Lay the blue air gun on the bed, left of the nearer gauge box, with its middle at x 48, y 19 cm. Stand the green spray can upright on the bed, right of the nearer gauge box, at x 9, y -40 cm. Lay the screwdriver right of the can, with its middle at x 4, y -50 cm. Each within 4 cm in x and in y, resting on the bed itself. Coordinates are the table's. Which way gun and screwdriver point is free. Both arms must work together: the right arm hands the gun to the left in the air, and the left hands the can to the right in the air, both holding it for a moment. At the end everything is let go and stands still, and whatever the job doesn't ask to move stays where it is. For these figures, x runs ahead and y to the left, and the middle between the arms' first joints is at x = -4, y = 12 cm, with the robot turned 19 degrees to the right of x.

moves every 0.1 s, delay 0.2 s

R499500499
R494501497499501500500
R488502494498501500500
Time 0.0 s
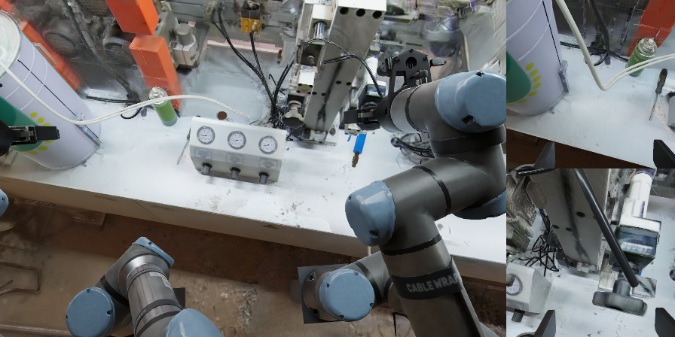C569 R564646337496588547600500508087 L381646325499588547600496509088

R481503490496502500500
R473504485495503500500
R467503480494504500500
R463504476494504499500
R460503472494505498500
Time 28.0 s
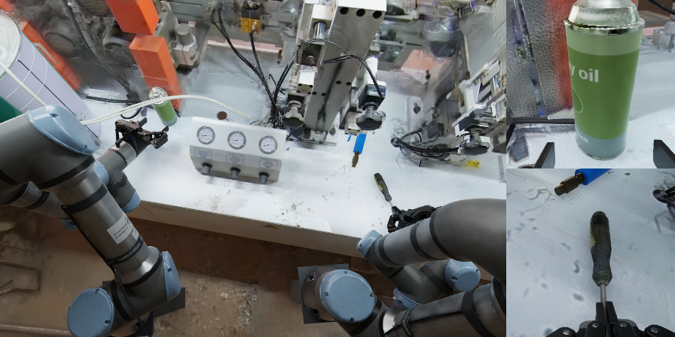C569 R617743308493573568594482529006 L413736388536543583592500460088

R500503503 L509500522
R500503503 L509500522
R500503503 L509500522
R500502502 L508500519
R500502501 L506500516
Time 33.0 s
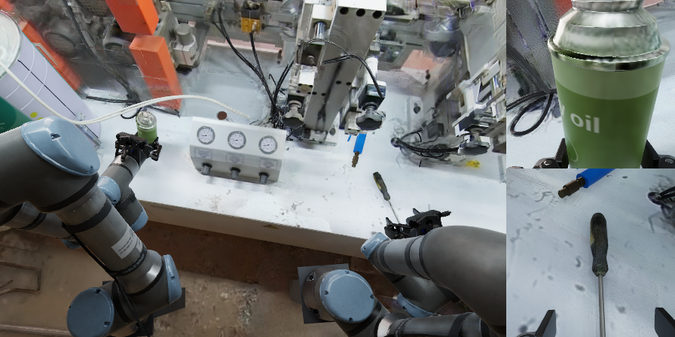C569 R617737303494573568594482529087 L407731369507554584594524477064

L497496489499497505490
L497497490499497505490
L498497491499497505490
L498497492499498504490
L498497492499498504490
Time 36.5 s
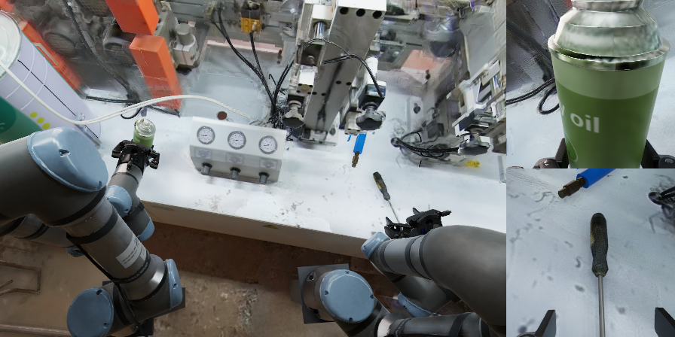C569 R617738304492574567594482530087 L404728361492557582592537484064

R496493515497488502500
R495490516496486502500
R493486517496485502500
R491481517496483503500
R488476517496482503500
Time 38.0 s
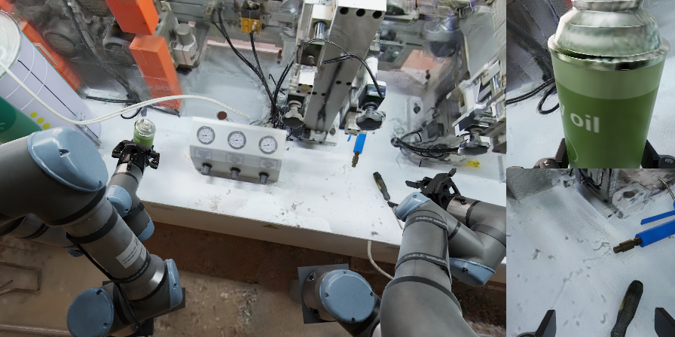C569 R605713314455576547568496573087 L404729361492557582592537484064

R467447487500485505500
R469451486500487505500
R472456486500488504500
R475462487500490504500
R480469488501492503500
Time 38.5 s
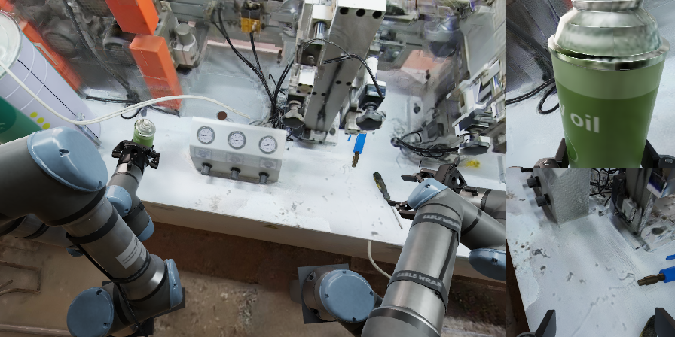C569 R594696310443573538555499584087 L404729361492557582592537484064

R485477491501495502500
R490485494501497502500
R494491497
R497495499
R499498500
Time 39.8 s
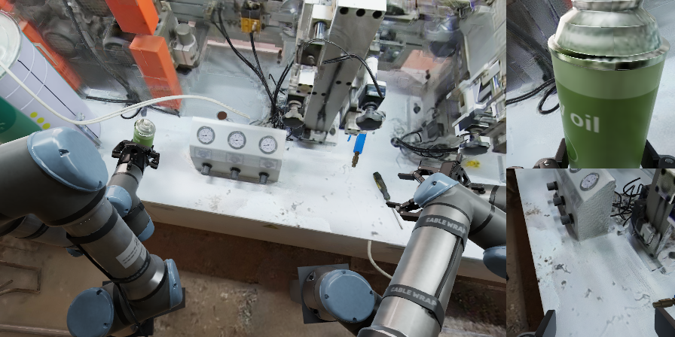C569 R590689308439571535550500587087 L405727361492556582591537484064

L579427474514505506490
L593410460518507506490
L576426464515506504490
L579419451518506502490
L577414438520506499490
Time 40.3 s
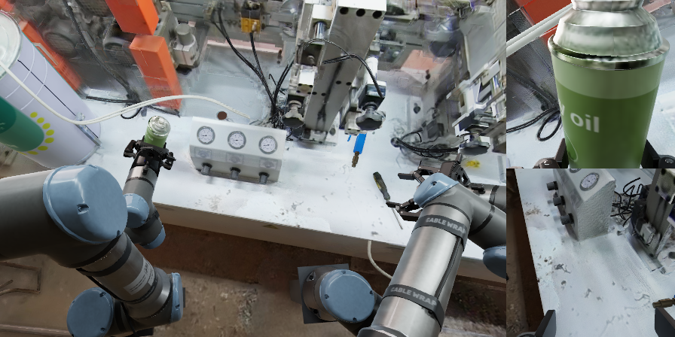C569 R590689308439571535550500587087 L425709354493545589588544484064

L560432448516505498490
L559427436518506495490
L552428429518506493490
L547429424518507491490
L538436426516506490490
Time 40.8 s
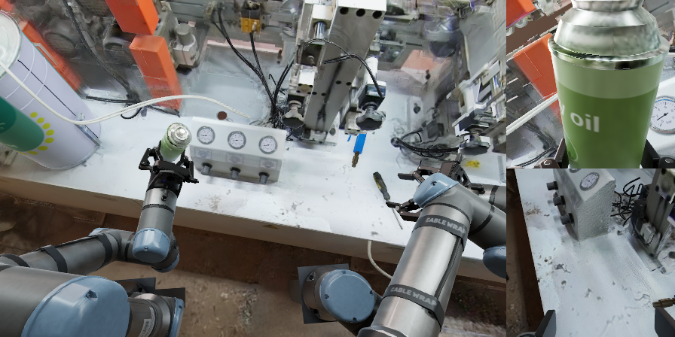C569 R590689308439571535550500587087 L446684335500527596589544488064

L526451440513505491490
L515468459508503494490
L508482475505502496490
L504491487502501498490
L502496494
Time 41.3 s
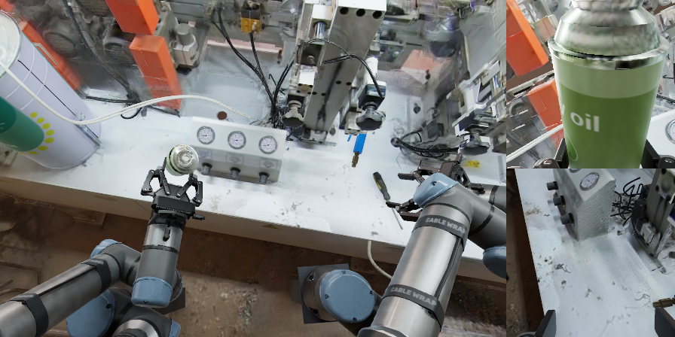C569 R590689308439571535550500587087 L453670319506515599591539489064

L501499497
hold
hold
hold
hold
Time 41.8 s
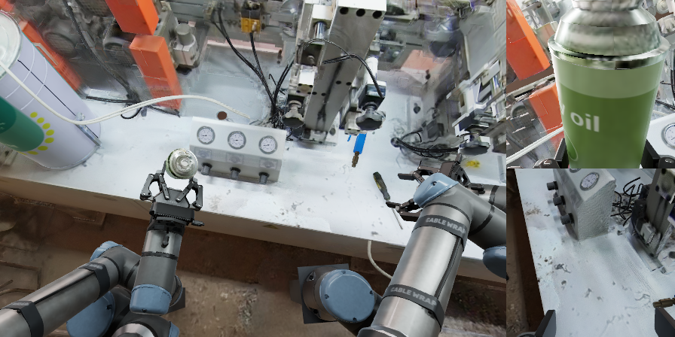C569 R590689308439571535550500587087 L454670318507514599592538489064

hold
L509501505500502500490
L533504517498508500490
L571509533495518499490
L617518547491529497490
L604517540491525498490
L638528542488533497490
L606523529491525497490
L641538527487533496490
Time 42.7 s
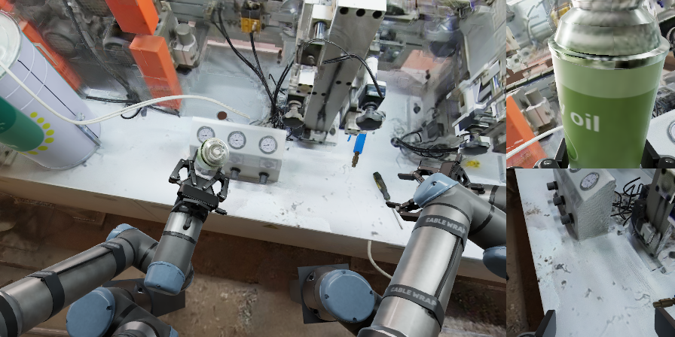C569 R590689308439571535550500587087 L483674328530522593586535464064

L609531518490525497490
L645548511486533496490
L612539505489526497490
L643556494485533497490
L610545492488526498490
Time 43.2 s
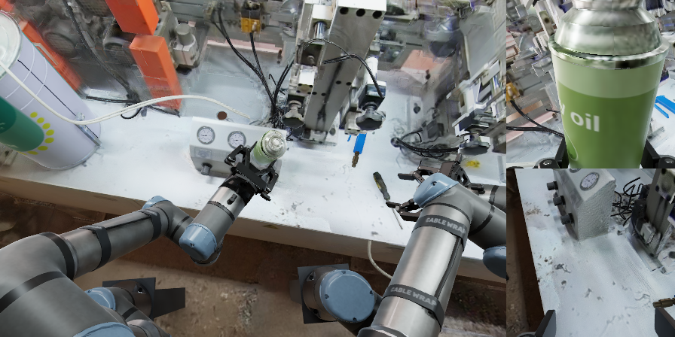C569 R590689308439571535550500587087 L520685333557531576572526436064

L633560479484532497490
L600547480488524498490
L616560467485529497490
L617566457484530497490
L593554463487524498490
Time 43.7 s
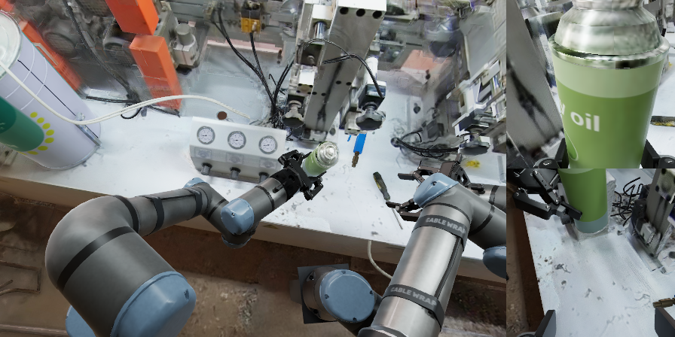C569 R590689308439571535550500587087 L556701327577539551550513415064

L585553460487523498490
L564542466490517499490
L544530475493512499490
L528519484496508499490
L515510491498504500490
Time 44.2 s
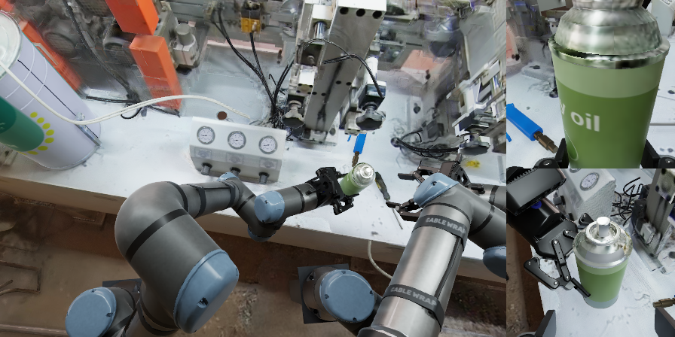C569 R590689308439571535550500587087 L578715316586542529531502405064

L508505496
L504502498
L502501499
hold
hold
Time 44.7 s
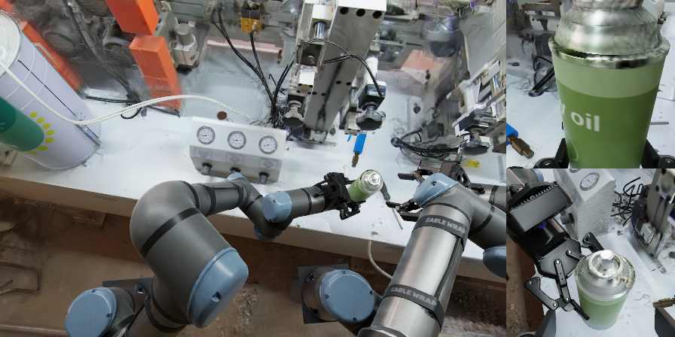C569 R590689308439571535550500587087 L582718314587543526528500404064

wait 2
R497504502
R493508504
R490513506
R487516507
R486517508
R486516507
R486516507
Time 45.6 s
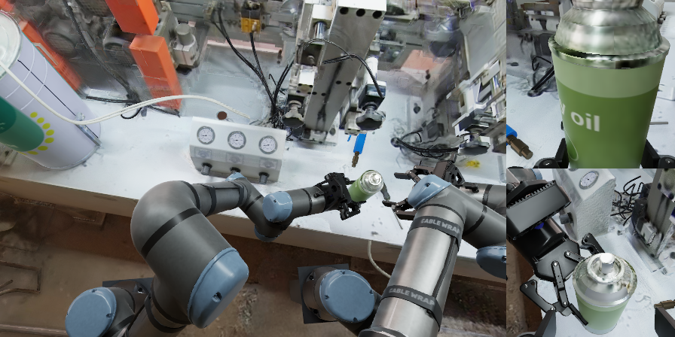C569 R587693310439571535550500587087 L582718314587543525528500404064

R486516507
R485517508
R485517508
R485518508
R486517507
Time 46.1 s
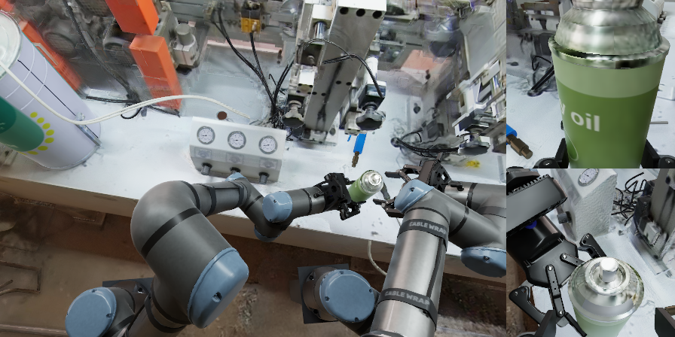C569 R583697312439571535550500587087 L582718314587543525528500404064

R488514506
R490512505
R492509504
R494508503
R495506502499500500460
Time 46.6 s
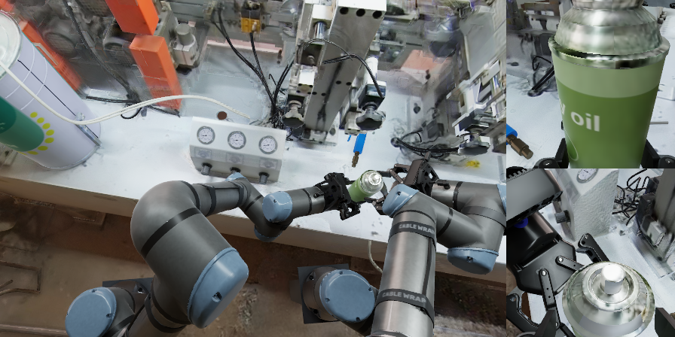C569 R580701314439571535550500587087 L582718314587543525528500404064

R497504501499500500460
R498502500499500500460
R499502499
R499501499500500500460
R499501499500500500460
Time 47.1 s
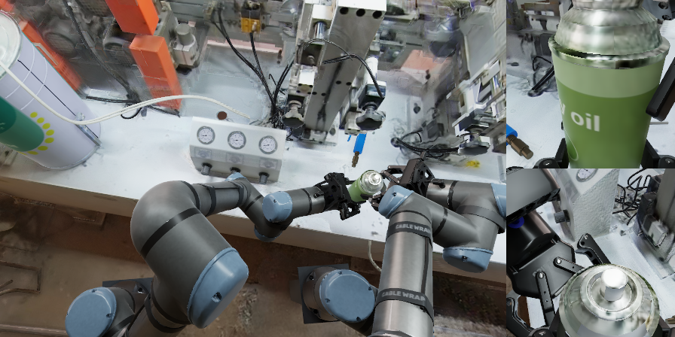C569 R579702315439571535550500587069 L582718314587543525528500404064

R499501499500500500460
R499501499500500500460
hold
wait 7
L500500500500500499524
L500500500500500499524
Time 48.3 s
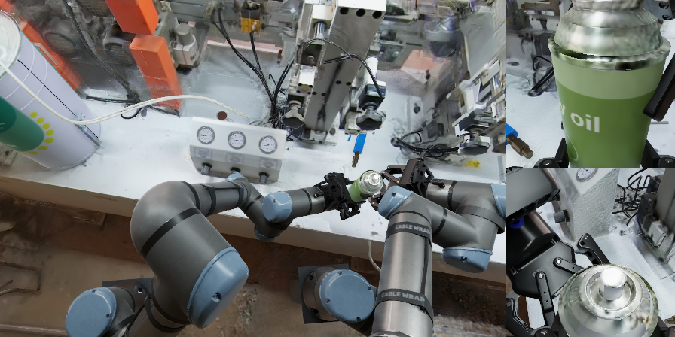C569 R579702315439571535550500587069 L582718314587543526528500404064

L500500500500500499524
L500500500500500500524
L500502500499500501519
L499503501
L499503501
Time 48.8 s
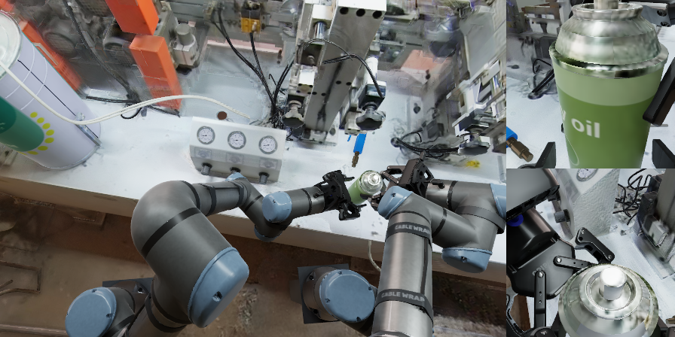C569 R579703315439571535550500587069 L582717314587541526528500404088

hold
hold
hold
hold
hold
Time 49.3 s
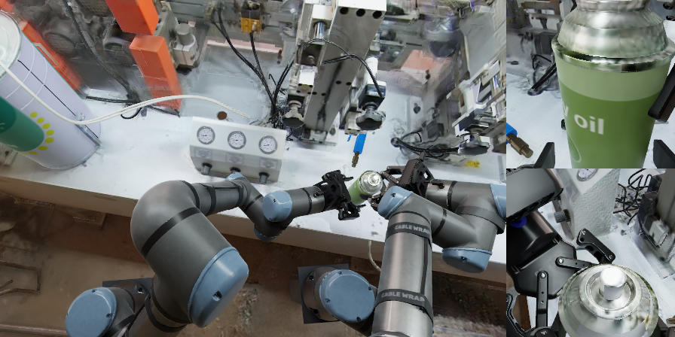C569 R579703315439571535550500587069 L582718314587543525528500404087

hold
L496496498
L491493496
L486490495
L483488494
L483488494
R503503500 L482488494
R505506500 L482488494
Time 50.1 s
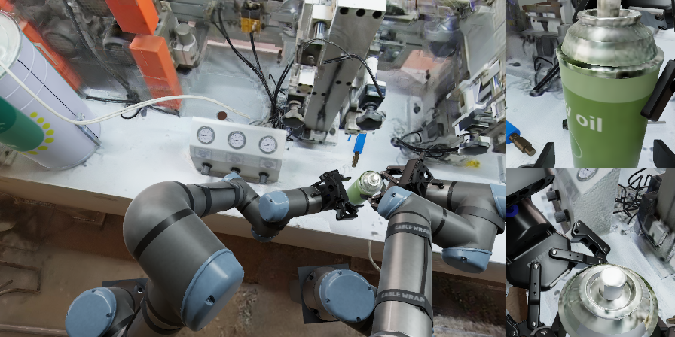C569 R579703315439571535550500587069 L579715313587543525528500404087

R508509501 L481487494
R509511501 L481487494
R510512501 L481487493
R510513501 L480487493
R508511501 L484490494
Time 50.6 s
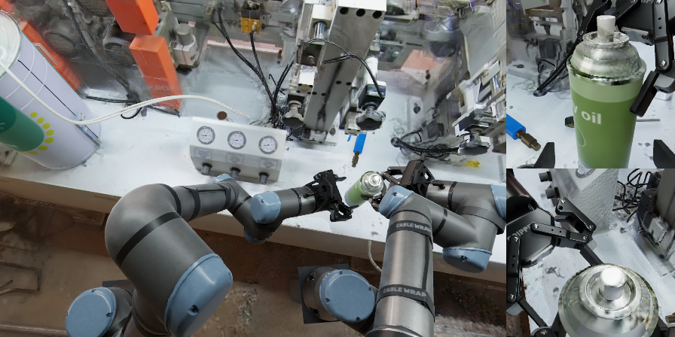C569 R580705315439571535550500587069 L573711312587543525528500404087

R510513501 L489493496
R511514501 L493497498
R513517501 L497499499
R515518501
R510520501
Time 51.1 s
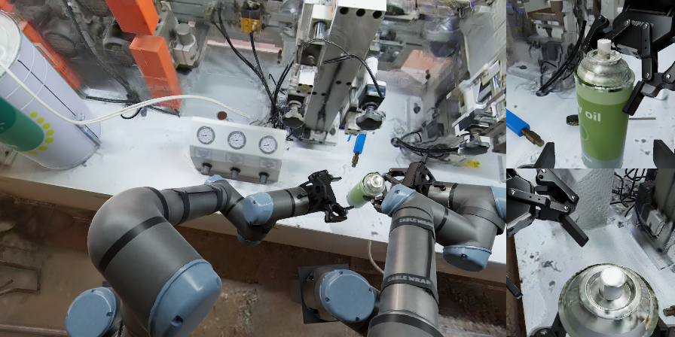C569 R584709315439571535550500587069 L569708311587543525528500404087

R506522502
R501523502
R498525502
R497521502
R497517501
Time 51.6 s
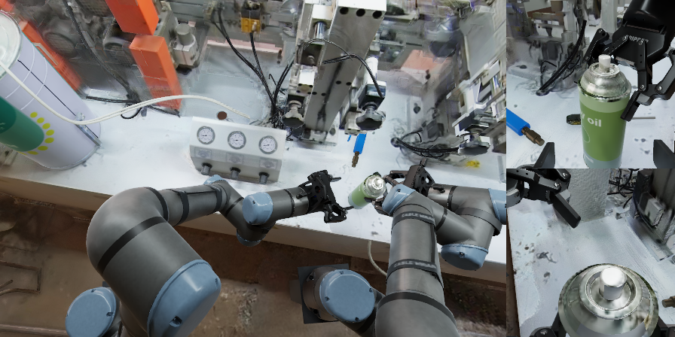C569 R585714316439571535550500587069 L569708310587543525528500404087

R497514501
R498511501
R498510501
R499507501499500500518
R499505500499500500518
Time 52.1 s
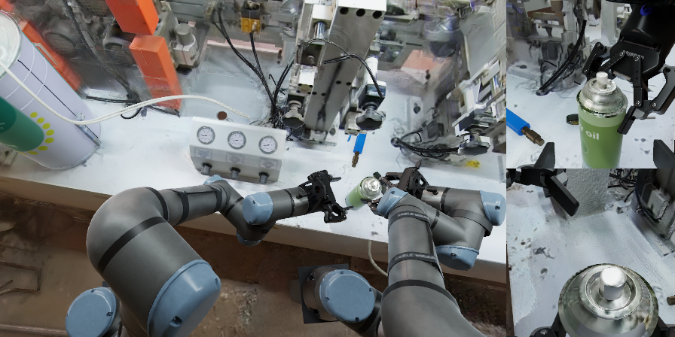C569 R584719316439571535550500587069 L569708310587543525528500404087

R500503500499500500518
R500502500500500500518
R500502499500500500513
hold
hold
